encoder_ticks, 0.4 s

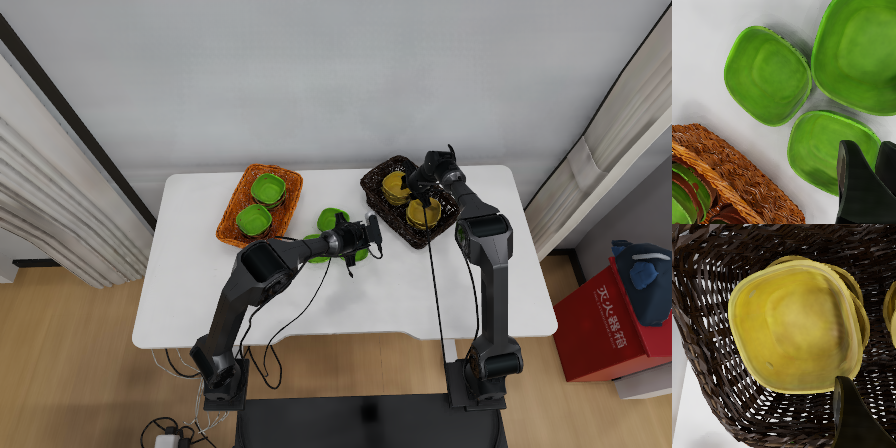R joints 7 132 -108 13 53 67, 512 -175 132, 25 21 -95, -86 -40 -31, 27. L joints -51 122 -83 37 51 1, 352 23 126, 42 13 -90, -86 -24 -44, 15. Camera -188 31 1152, 50 1 -87, 0 -100 -1
2126,3545,825,2196,2647,2815,27,1464,3435,1099,2464,2630,2055,15

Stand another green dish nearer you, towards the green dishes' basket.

2126,3545,825,2196,2647,2815,27,1668,3357,1180,2488,2530,2209,22
